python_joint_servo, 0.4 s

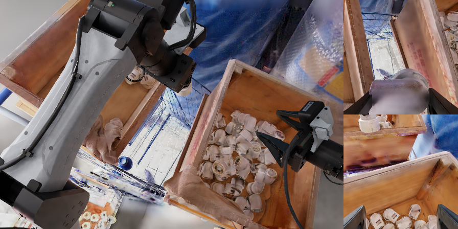R joints 60 79 51 6 16 5, 253 -45 225, 68 64 -36, 70 -72 3, 69. L joints -30 111 124 -80 11 7, 360 158 255, 24 -35 -90, -65 -75 12, 50. Camera 62 178 704, 42 -1 -91, -1 -100 1
right.servo_j([1.054, 1.375, 0.889, 0.109, 0.276, 0.079])
right.gripper.move(0.069)
left.servo_j([-0.522, 1.942, 2.167, -1.399, 0.186, 0.124])
left.gripper.move(0.050)

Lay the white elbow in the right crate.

right.servo_j([1.060, 1.414, 0.785, 0.437, 0.236, 0.006])
right.gripper.move(0.068)
left.servo_j([-0.644, 1.992, 2.219, -1.390, 0.328, 0.036])
left.gripper.move(0.039)
